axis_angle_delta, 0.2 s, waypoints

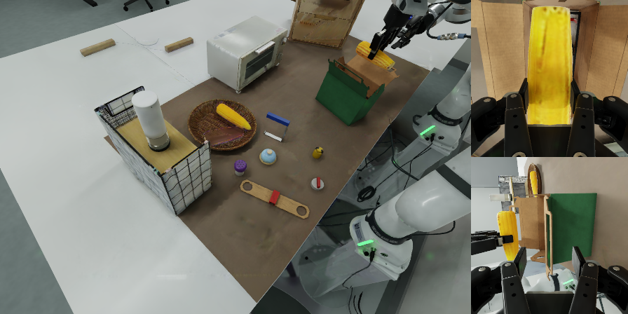R 375 -281 239, 25 89 -37, -10 -36 -93, 56. L 388 -29 269, 0 1 -100, 20 98 1, 45. Camera 241 956 716, 35 -45 -82, -73 -68 6

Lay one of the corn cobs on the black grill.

right position: -0.6 0.5 0.1; rotation: 0.70 -0.30 0.65 3.0; gripper: 5.6
left position: 0.2 -0.7 -1.2; rotation: -0.16 0.15 -0.97 2.2; gripper: 0.5
